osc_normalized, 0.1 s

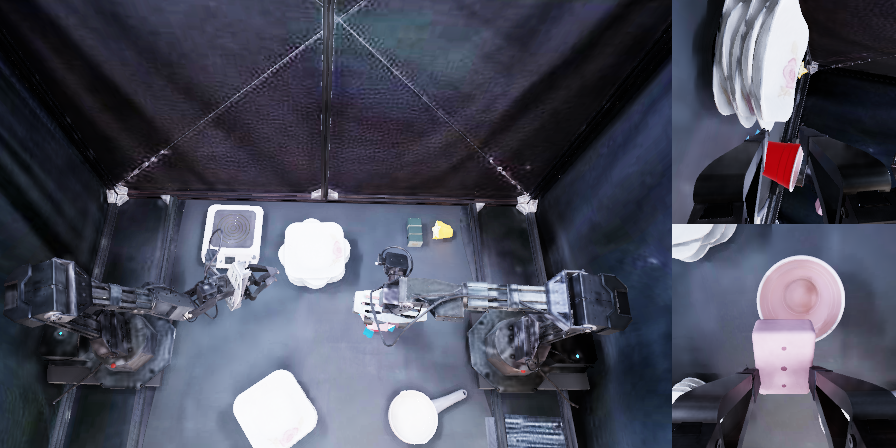R 33 -125 191, 4 11 -99, -10 -99 -11, 35. L 155 125 124, 49 -79 -38, 28 -27 92, 22. Camera -236 5 1243, 43 -3 -90, 1 -100 3

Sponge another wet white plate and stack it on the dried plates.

[0.000, 0.000, 0.000, 0.000, 0.000, 0.000, 1.00, 0.001, -0.001, 0.006, 0.000, 0.000, 0.000, 0.27]
